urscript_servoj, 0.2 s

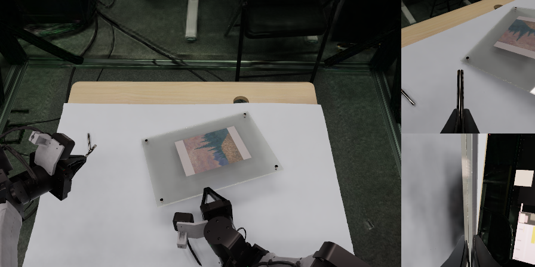R joints 51 87 14 49 31 -77, 278 -28 72, 89 28 -35, 34 11 94, 6. L joints 29 73 49 -32 49 47, 321 262 169, 69 -49 -54, -57 -82 2, 5. Camera -4 -15 849, 50 1 -86, 0 -100 -1
servoj([0.8816, 1.5140, 0.2432, 0.8471, 0.5445, -1.3456]) # right
rq_move(240) # right
servoj([0.4998, 1.2777, 0.8603, -0.5529, 0.8628, 0.8129]) # left
rq_move(243) # left

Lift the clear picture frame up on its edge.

servoj([0.8872, 1.4979, 0.2481, 0.8429, 0.5629, -1.3556]) # right
rq_move(255) # right
rq_move(254) # left
